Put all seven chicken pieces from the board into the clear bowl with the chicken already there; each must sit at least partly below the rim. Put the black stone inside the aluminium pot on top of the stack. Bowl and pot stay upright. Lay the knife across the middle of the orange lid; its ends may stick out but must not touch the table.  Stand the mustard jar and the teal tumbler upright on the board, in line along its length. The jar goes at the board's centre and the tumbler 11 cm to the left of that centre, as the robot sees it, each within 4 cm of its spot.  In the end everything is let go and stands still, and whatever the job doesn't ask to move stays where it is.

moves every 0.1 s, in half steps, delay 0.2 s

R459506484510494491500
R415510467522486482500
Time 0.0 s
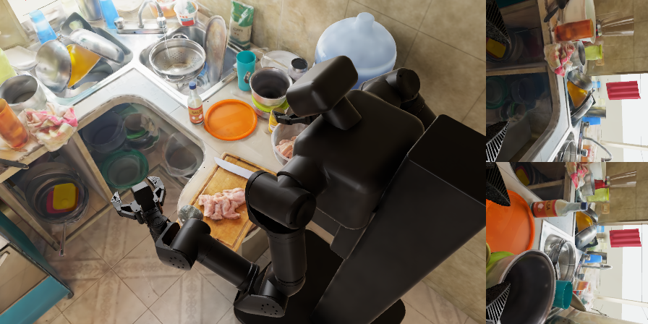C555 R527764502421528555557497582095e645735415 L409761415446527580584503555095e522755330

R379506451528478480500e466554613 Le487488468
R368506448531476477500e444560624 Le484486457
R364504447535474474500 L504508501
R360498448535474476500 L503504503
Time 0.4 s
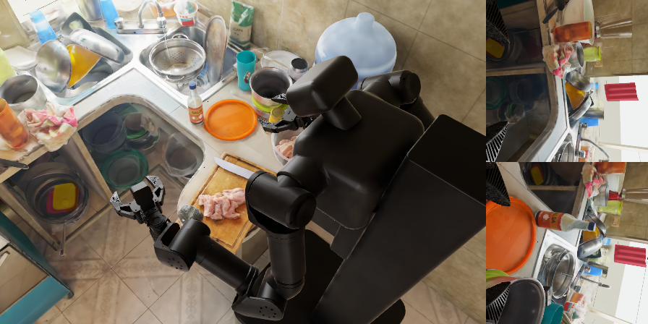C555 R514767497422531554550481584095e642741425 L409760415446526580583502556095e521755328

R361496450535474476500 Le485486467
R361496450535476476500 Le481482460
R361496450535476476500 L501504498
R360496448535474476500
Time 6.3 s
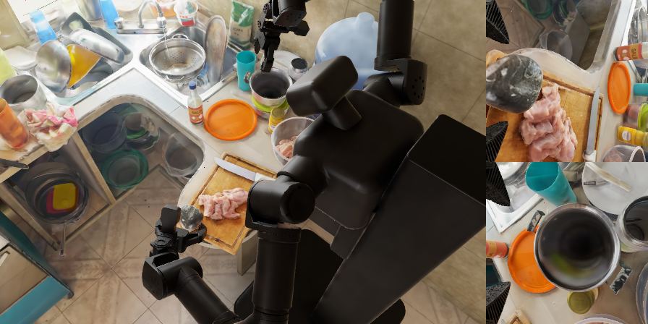C555 R511746527476597505520510403095e589637497 L455793398518561577597500477095e505727293

L511522524
L507514513
L505508505
L504506499
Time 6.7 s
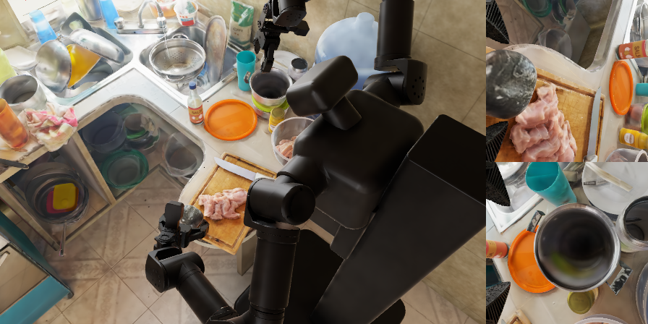C555 R511746527476597505520510403095e589637497 L456798404518561577597500477095e503730296

L504506499
L504506499
L506506498
L504504501
hold
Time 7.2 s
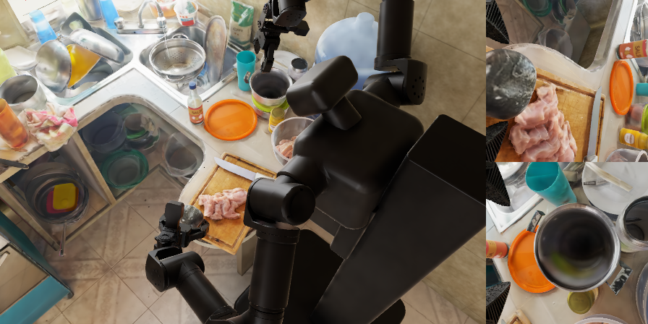C555 R511746527476597505520510403095e589637497 L456798405518561577597500477095e502730297

hold
hold
hold
L500500500500500500460
L500498500500500500460
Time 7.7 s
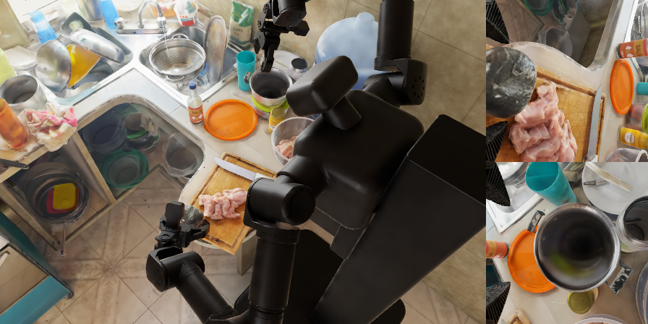C555 R511746527476597505520510403095e589637497 L457799405519561577597500477095e502730297

L500500500500500500460
L500500500501500502460
L500474500501500502460
L500450500500500500460
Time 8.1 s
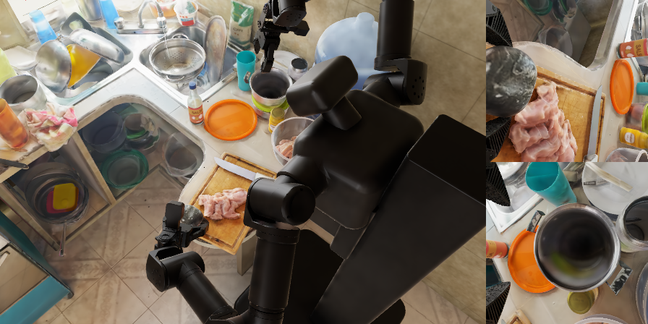C555 R511746527476597505520510403095e589637497 L457799405519561577597500477084e502730296

L508418531
L514404562
L532414599505502505490
L540432620505502505490
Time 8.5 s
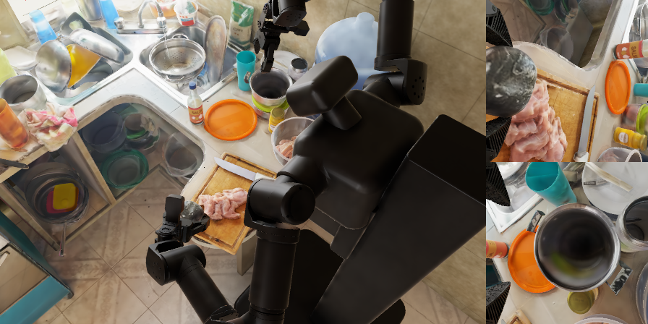C555 R511746527476597505520510403095e589637497 L458793405518562576598498478084e502728295

L557440630504504501490
L553440631505504503490
L550438634507504504490
L552442635507504502490
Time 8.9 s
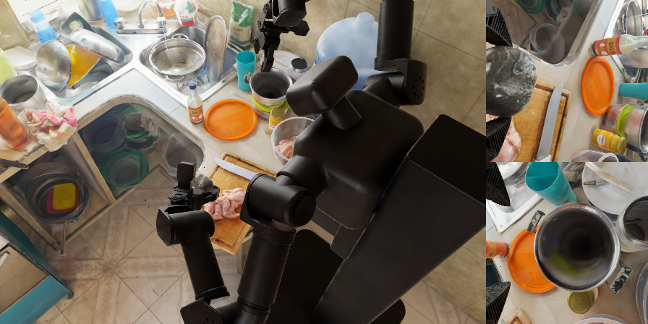C555 R511746527476597505520510403095e589637497 L466781428517563576598498480084e493734305

L553452639507504502490
L550460642507502502490
L545482639507502502490
L543496638507502502490
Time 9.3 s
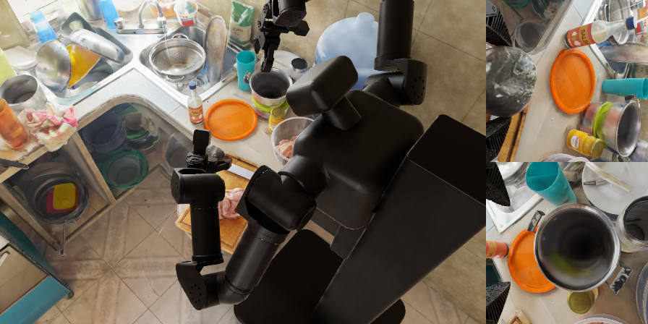C555 R511746527476597505520510403095e589637497 L475775450516563576598499480084e485744325

L539520630
L536534627
L530548622502500499490
L529554618
